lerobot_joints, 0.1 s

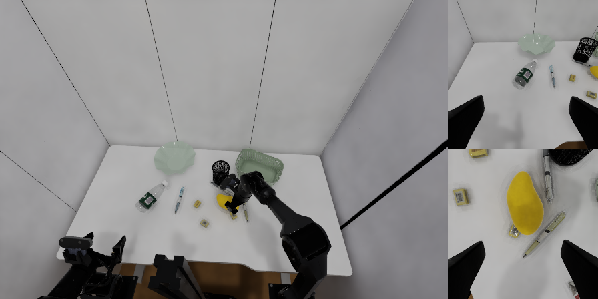R joints 27 102 -73 5 55 -27, 324 -116 125, 13 17 -98, 79 -61 0, 93. L joints -2 -1 -30 -1 62 -1, 109 298 252, 87 -4 -48, -4 -100 1, 100. Camera -83 -67 965, 63 2 -78, 5 -100 2
{"right_j1.pos": 27.4, "right_j2.pos": 101.6, "right_j3.pos": -73.3, "right_j4.pos": 4.8, "right_j5.pos": 55.2, "right_j6.pos": -27.2, "right_grip.pos": 93, "left_j1.pos": -2.1, "left_j2.pos": -0.6, "left_j3.pos": -30.5, "left_j4.pos": -0.6, "left_j5.pos": 62.3, "left_j6.pos": -0.7, "left_grip.pos": 100}

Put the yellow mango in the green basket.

{"right_j1.pos": 28.2, "right_j2.pos": 109.7, "right_j3.pos": -81.2, "right_j4.pos": 6.8, "right_j5.pos": 53.7, "right_j6.pos": -32.1, "right_grip.pos": 92, "left_j1.pos": -2.1, "left_j2.pos": -0.6, "left_j3.pos": -30.5, "left_j4.pos": -0.6, "left_j5.pos": 62.3, "left_j6.pos": -0.7, "left_grip.pos": 100}
